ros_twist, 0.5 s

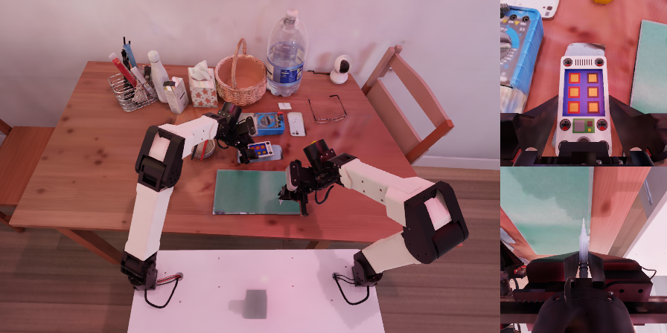R 216 -85 112, 0 62 -79, -100 1 1, 11. L 431 -7 39, 13 -60 -79, -98 -20 -1, 61. Camera -165 32 923, 51 -2 -86, -1 -100 2

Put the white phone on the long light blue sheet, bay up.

right_twist: {linear: {x: 0.000, y: 0.000, z: 0.000}, angular: {x: 0.00, y: 0.00, z: 0.00}}
right_gripper: {position: 0.000}
left_twist: {linear: {x: 0.017, y: -0.021, z: -0.013}, angular: {x: -0.01, y: 0.00, z: -0.08}}
left_gripper: {position: 0.046}
